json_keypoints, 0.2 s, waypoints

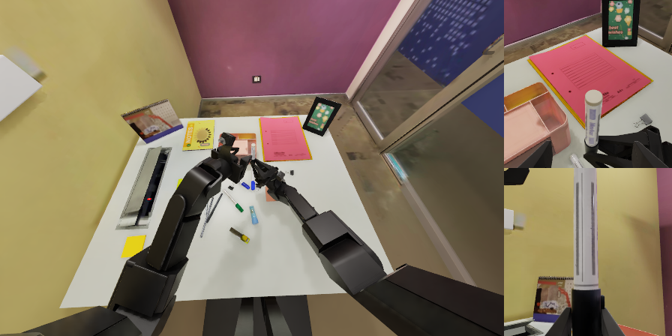R 524 21 177, 55 65 52, 76 -65 0, 18. L 482 57 288, 76 -53 -37, -57 -82 0, 50. Base. Camera 219 26 660, 50 1 -87, 0 -100 0
{"right": {"points": [458.2, -57.1, 114.3, 510.1, 33.2, 176.7, 538.8, 9.0, 176.7]}, "left": {"points": [391.3, 121.1, 333.3, 462.3, 28.6, 288.4, 502.5, 85.9, 288.4]}, "base": [0.0, 0.0, 0.000]}

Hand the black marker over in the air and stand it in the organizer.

{"right": {"points": [458.3, -57.3, 114.4, 516.1, 28.1, 176.8, 533.2, 13.6, 176.7]}, "left": {"points": [405.3, 109.8, 329.1, 476.6, 17.5, 284.2, 516.8, 74.9, 284.6]}}
